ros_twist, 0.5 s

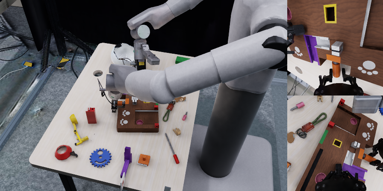R 405 -61 42, -16 56 -82, 78 57 24, 0. L 503 40 22, 22 -38 -90, -21 88 -43, 27. Camera 167 853 984, 17 -67 -72, -97 -24 0

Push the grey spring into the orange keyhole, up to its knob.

right_twist: {linear: {x: 0.000, y: 0.000, z: 0.000}, angular: {x: 0.00, y: 0.00, z: 0.00}}
right_gripper: {position: 0.001}
left_twist: {linear: {x: 0.004, y: 0.001, z: -0.001}, angular: {x: 0.04, y: 0.11, z: -0.04}}
left_gripper: {position: 0.027}
